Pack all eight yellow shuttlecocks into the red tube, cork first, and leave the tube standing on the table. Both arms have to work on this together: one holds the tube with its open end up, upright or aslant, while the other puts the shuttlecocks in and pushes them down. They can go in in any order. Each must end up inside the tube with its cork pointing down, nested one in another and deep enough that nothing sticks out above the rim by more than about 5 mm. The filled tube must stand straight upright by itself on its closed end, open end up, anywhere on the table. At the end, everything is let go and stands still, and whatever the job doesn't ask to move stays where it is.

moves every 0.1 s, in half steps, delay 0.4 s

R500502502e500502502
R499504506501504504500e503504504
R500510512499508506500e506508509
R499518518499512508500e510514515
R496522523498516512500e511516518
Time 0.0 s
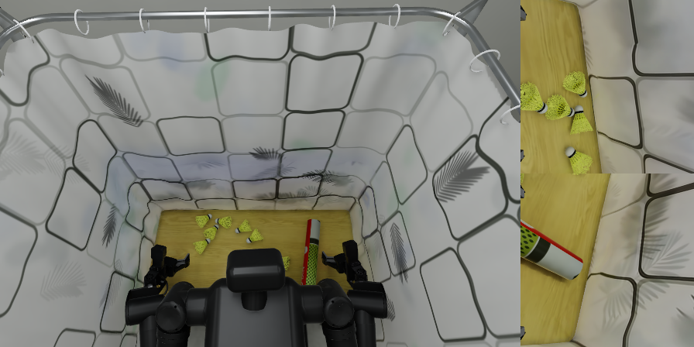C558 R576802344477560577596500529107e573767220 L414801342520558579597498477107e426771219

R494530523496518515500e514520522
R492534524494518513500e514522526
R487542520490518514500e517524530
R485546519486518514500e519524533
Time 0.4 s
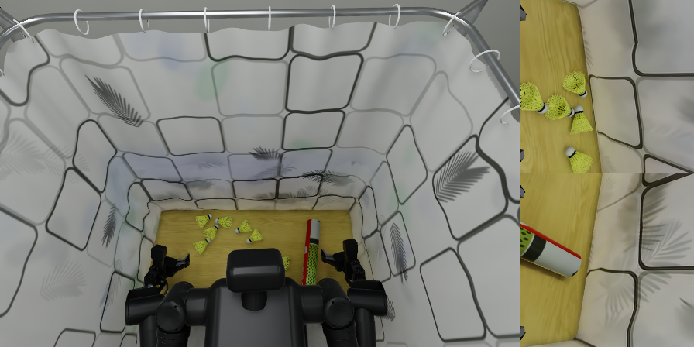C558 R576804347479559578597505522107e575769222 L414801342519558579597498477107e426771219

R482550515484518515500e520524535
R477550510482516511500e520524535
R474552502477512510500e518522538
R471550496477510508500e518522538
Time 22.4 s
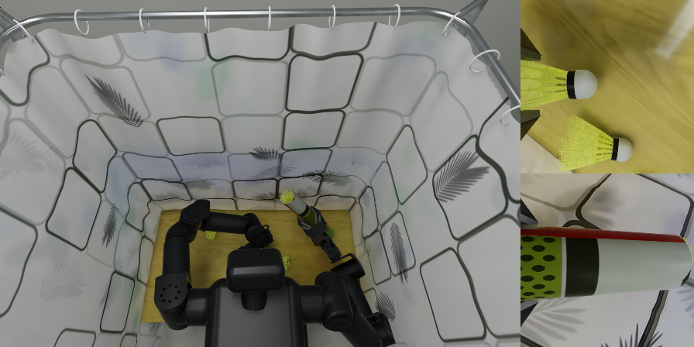C558 R549801386450494587577451541066e593784259 L504842373504587549440463571048e433753345

L495272535525446403490e438576419
L434270541524442409490e440564416
L391290538524444419490e445550420
L374324522522452432490e452538427
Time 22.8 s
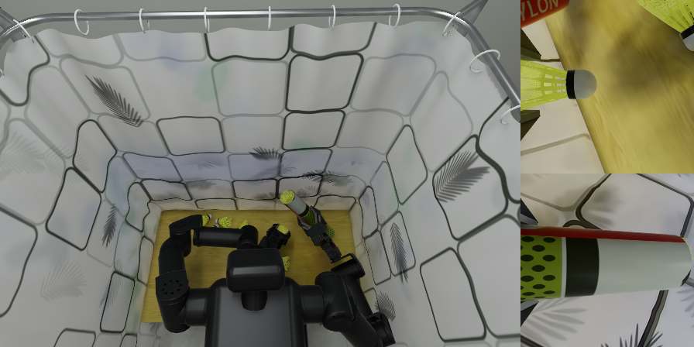C558 R549801386450494587577451541066e593784259 L526821371535569563418490556048e425765338

L384372508516464449490e462524441
L423426502509478470490e476514463
L468472501504490489490e492506485
L492494499
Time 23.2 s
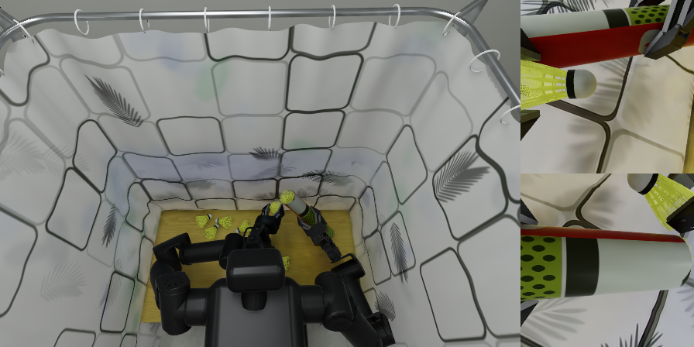C558 R549801386450494587577451541066e593784259 L513770380534525591413543521048e413778321

hold
hold
hold
L516492514
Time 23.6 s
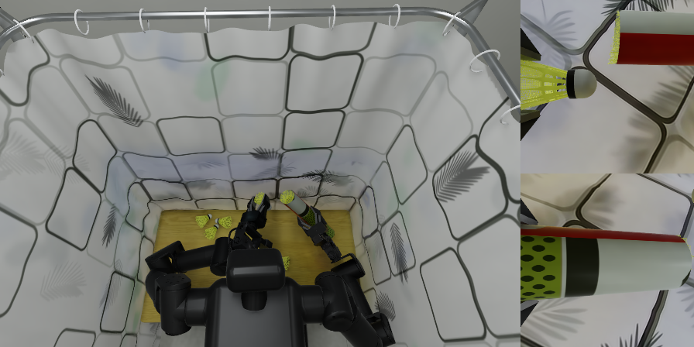C558 R549801386450494587577451541066e593784259 L501757381525513596420558513048e409781315

L535482527
L544476534
L546478533
L548486533
L551490530
L550506522
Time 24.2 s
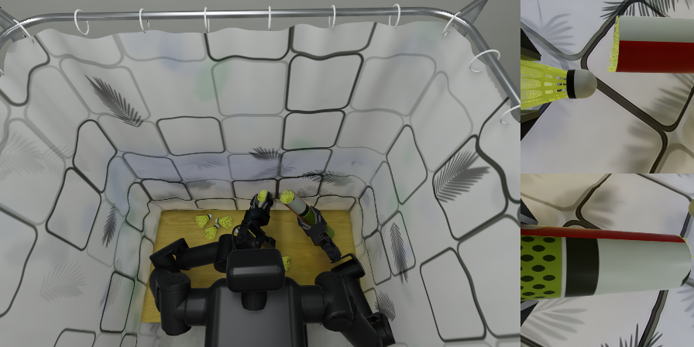C558 R549801386450494587577451541066e593784259 L505755383525513596420558513048e414781318

L551518516
L545536505
L540546498
L532546495e516506497
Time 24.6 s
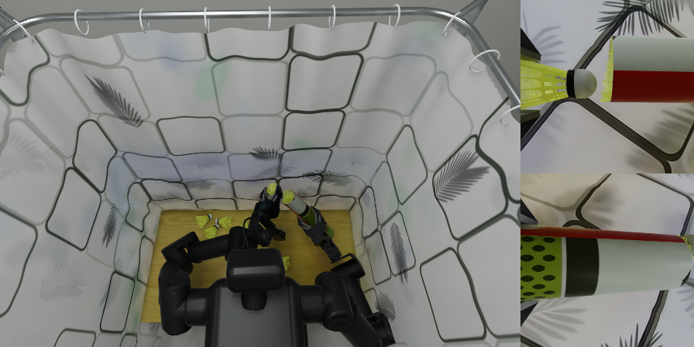C558 R549801386450494587577451541066e593784259 L514753389525513596420558513048e424781323

L525536494e511500502
L516518497500502500533
L510508498498502500533
L481474473500500500527
